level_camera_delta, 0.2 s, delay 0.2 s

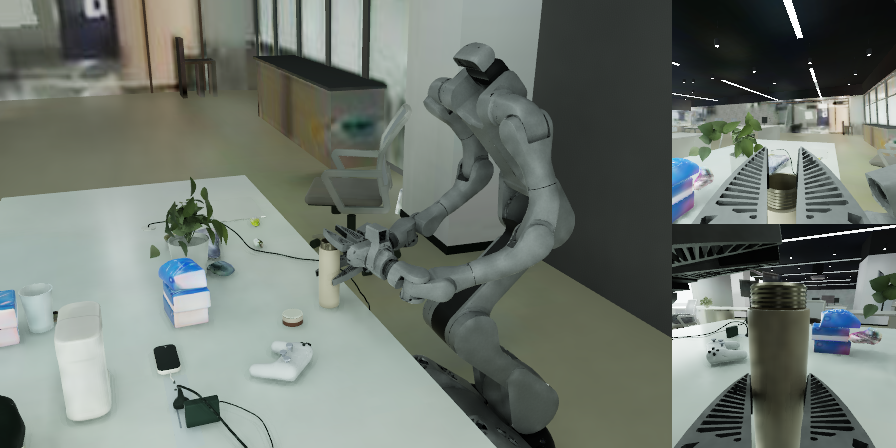R -25 826 1802, -77 20 -61, -62 0 78, 72. L -9 678 1796, -64 -15 75, 76 1 65, 38. Camera 924, 0 34 94, 100 0 0

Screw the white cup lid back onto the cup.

R500500500500500500459 L527478457494496494515
